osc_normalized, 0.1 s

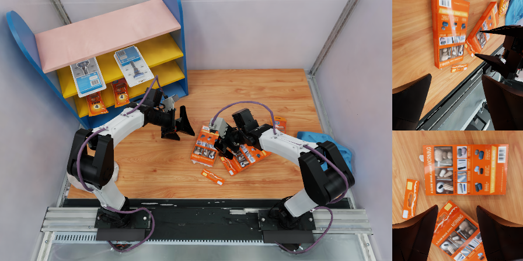R 275 -77 75, 21 64 -74, 95 -32 -1, 70. L 306 78 130, 14 -72 -68, -15 -70 70, 89. Camera -159 2 961, 50 3 -86, 1 -100 -3

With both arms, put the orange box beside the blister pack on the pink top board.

[0.000, 0.000, 0.000, 0.000, 0.000, 0.000, -0.55, 0.075, -0.002, -0.105, -0.032, 0.060, -0.043, -1.00]
